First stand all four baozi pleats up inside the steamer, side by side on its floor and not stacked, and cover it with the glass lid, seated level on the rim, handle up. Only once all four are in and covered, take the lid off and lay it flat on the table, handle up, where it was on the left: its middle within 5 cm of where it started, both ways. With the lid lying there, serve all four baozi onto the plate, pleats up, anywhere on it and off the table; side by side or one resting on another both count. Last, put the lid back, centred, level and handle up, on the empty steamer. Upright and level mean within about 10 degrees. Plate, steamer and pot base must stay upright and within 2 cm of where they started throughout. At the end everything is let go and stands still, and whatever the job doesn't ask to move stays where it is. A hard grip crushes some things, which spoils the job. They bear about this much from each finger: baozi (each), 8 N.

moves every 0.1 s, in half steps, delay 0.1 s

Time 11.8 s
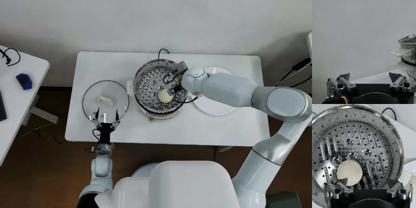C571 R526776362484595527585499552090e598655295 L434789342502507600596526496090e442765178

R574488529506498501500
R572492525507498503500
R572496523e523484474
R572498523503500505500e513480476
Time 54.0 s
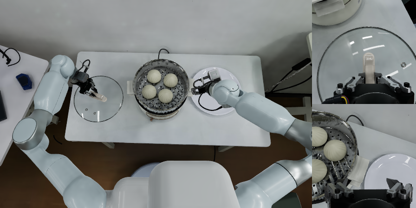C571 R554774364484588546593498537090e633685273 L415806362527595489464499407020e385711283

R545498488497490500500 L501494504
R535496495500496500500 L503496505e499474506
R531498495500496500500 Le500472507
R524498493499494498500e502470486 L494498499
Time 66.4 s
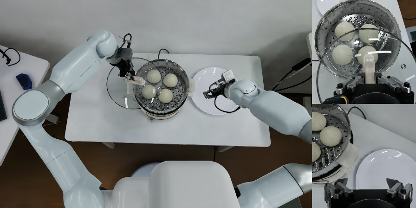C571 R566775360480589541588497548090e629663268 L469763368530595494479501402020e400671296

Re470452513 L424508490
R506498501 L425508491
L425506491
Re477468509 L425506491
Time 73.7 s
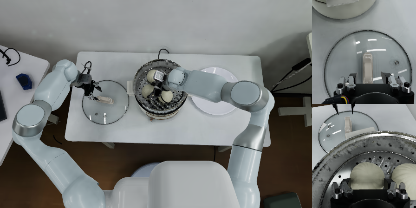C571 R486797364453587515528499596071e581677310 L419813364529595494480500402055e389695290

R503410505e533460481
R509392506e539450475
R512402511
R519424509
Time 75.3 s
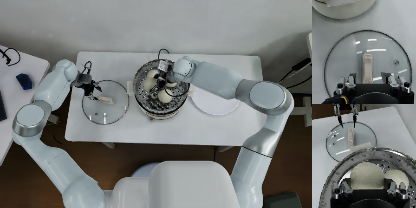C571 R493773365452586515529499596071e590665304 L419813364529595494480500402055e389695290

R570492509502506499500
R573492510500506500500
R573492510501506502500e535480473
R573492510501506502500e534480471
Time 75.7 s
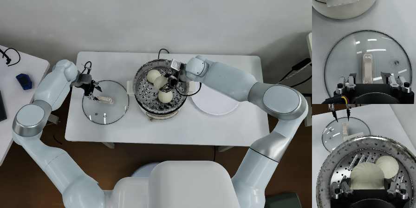C571 R506772366452586518532498595071e598663299 L419813364529595494480500402055e389695290

R576494508500506497500
R575494509502508499500
R572494508500508500500
R573496507500506500500
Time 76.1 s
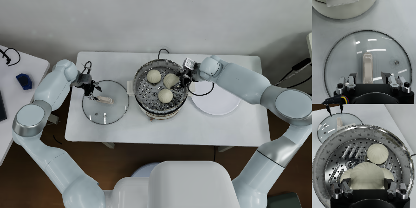C571 R521771367454586519536499593071e605661294 L419813364529595494480500402055e389695290

R573496510500506500500
R576498510500506500500
R574498512502506499500
R574500512502508499500
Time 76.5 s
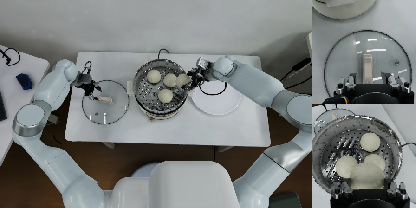C571 R535770368454587521539499592071e612661289 L419813364529595494480500402055e389695290

R573500510501508502500
R576504510501508502500
R576510510502508499500
R572518508502508499500
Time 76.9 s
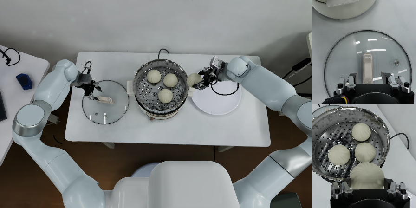C571 R548771370455586523544498590071e618662284 L419813364529595494480500402055e389695290

R569524508500508500500e531528481
R566536507499508498500e528534488
R559546507500508500500
R547554504500508500500
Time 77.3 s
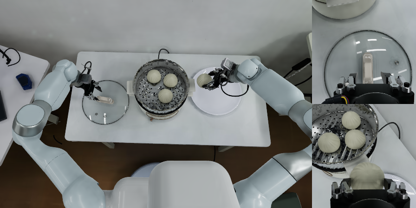C571 R560777371456586526548498588071e622667281 L419813364529595494480500402055e389695290

R544562501500508500500
R536568499498508501500
R532572500497508500500
R520574498499506498500
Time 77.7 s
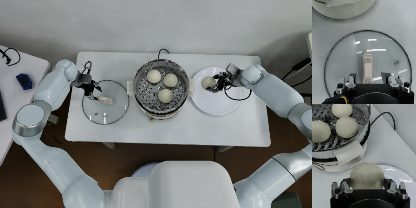C571 R568789372457586528553498585071e623673282 L419813364529595494480500402055e389695290

R513576498499506498500e502548513
R509576496e502552513
R510574498498506501500
R513576498499506498500
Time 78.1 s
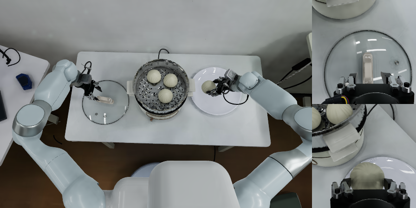C571 R570803372459586530556498583071e623682285 L419813364529595494480500402055e389695290

R508576497499504498500
R503574498
R505572497500504500500
R503546498e496536505
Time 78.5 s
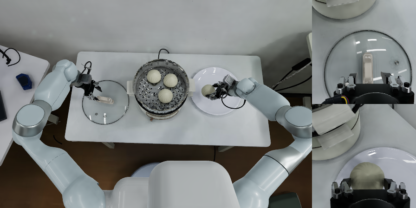C571 R572816372460586532559498581071e621689288 L419813364529595494480500402055e389695290

R499540496
R501540502
R503544498
R499532498
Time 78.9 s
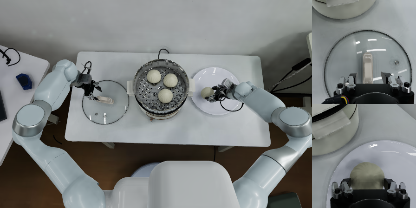C571 R572824372460586531559498581071e620695289 L419813364529595494480500402055e389695290

R498526501
R497522502
R496520501
R496518501
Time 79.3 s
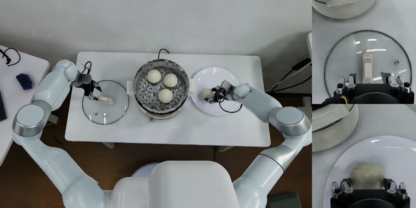C571 R572828372460586531559498581071e619698291 L419813364529595494480500402055e389695290

R498518501
R498518501
R498516501
R498510501
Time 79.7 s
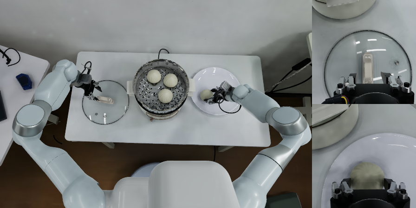C571 R572831372460586531559498581071e618700291 L419813364529595494480500402055e389695290

R498504501
R497502502
R496502501
hold
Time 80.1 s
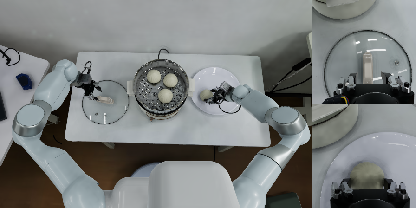C571 R572831372460586531559498581071e617700292 L419813364529595494480500402055e389695290

hold
hold
R498500501500500500520
R500500500500500500520
R500500500499500498514
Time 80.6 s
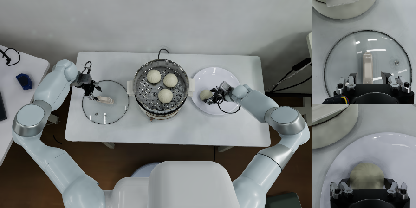C571 R572831372460586531559498581086e617700292 L419813364529595494480500402055e389695290

hold
hold
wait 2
R507474495
R511448492
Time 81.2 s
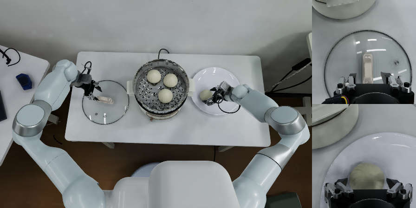C571 R572830371460587530559498581090e618698290 L419813364529595494480500402055e389695290

R514410495501504502500
R511390495
R501380502503506500500
R493378507503508500500e543456443
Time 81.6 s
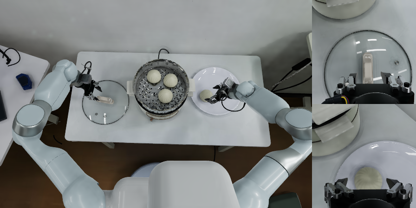C571 R573812370462587531561498579090e625688284 L419813364529595494480500402055e389695290

R481378508502508503500e538468446
R476378512503508505500
R462390512504508502500
R445398516503508500500
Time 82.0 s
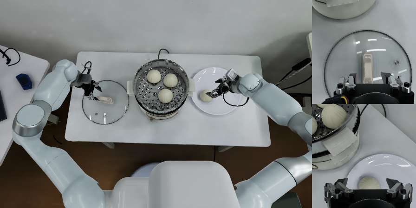C571 R569790371464587534566498575090e629681277 L419813364529595494480500402055e389695290

R433424513501506502500
R433446515
R431468509501502502500
R432476511502504499500e467472533
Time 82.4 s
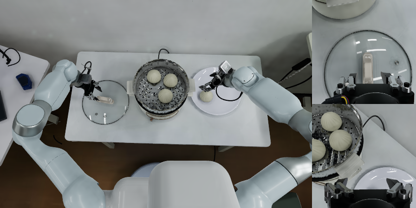C571 R557778374465586536569498572090e627676279 L419813364529595494480500402055e389695290

R427486507500502500500e459468539
R428492509502502499500
R428498509
R426500506499500498500e452480543
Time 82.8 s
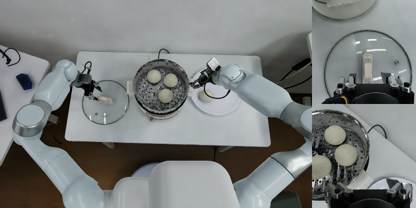C571 R543776376466586538572498570090e620672285 L419813364529595494480500402055e389695290

R426502506497502500500e443474545
R429500511
R430502512502502499500
R428504512
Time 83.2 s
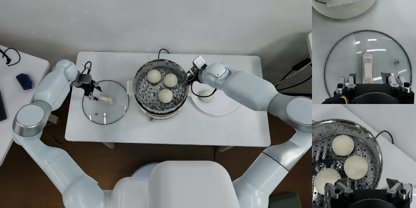C571 R529776378467586539574498567090e610669293 L419813364529595494480500402055e389695290

R424508507500502500500e437484539
R426508510500504500500e432482538
R431510509
R432512511500502500500
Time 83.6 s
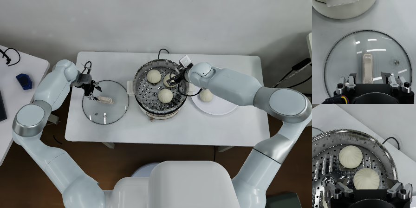C571 R516777380468586539576498565090e600668300 L419813364529595494480500402055e389695290

R455510505
R461512503e457490518
R463512506500502500500e451488517
R462512505
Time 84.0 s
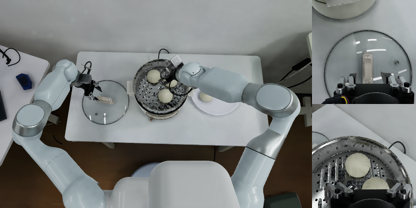C571 R507780381468586539577499564090e592668304 L419813364529595494480500402055e389695290

R472508505502502499500
R478510503
R478508501
R481508504e476498507
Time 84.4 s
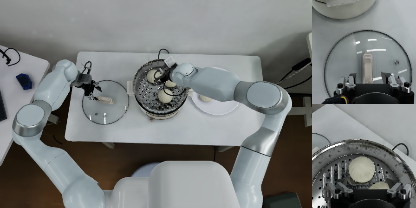C571 R502781382469586540577498563090e586668306 L419813364529595494480500402055e389695290

R482508503e476496507
R487508502
R486506505
R488506504500502500500
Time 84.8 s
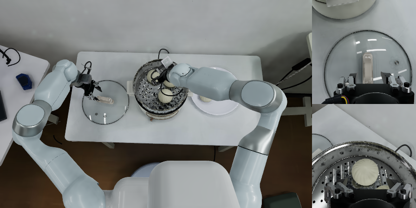C571 R499783382469586540577498563090e583668307 L419813364529595494480500402055e389695290

R491504501
R493502500
hold
hold
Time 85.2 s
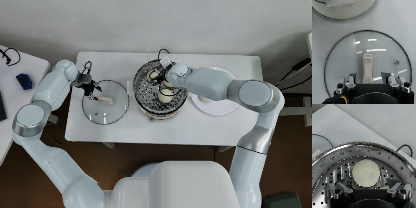C571 R498783382469586540578498563090e581670308 L419813364529595494480500402055e389695290

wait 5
R492520510
R487540519
R481558521
R481564521
R484554516e482556515
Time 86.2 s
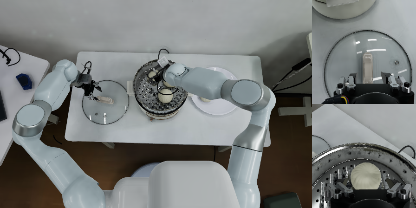C571 R495792387469586541578498562090e577676311 L419813364529595494480500402055e389695290

R488540511e490548510
R492520506498500501479
R497508500499500498479
R500500500500500500485
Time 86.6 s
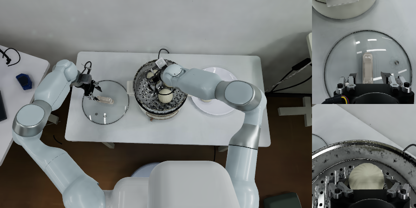C571 R493797389470586540578498563073e575682312 L419813364529595494480500402055e389695290

R500500500500500500495
hold
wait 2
R502474499
R502448499
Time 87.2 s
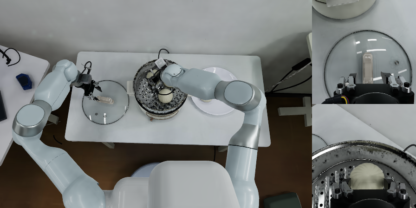C571 R493796388470587540578498563071e576680312 L419813364529595494480500402055e389695290

R502412503
R508392504
R513402505e534450479
R518422505e531458481
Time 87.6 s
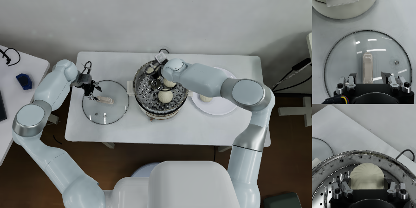C571 R494779388470587540578498563071e579672310 L419813364529595494480500402055e389695290

R514460502
R507482503
hold
hold
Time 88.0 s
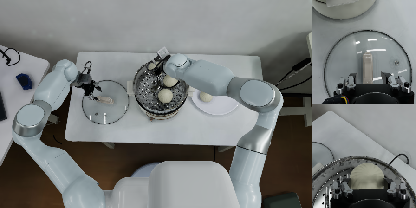C571 R496774388470586540578498563071e583668307 L419813364529595494480500402055e389695290

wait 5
R524500496
R546500489
R566500490
R571498489
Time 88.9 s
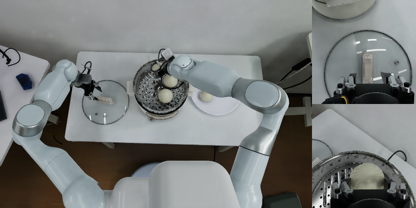C571 R503774386469586540578498563071e587666305 L419813364529595494480500402055e389695290

R574498487500504500500e539472472
R574498487e537468472
R574496487
R574496490
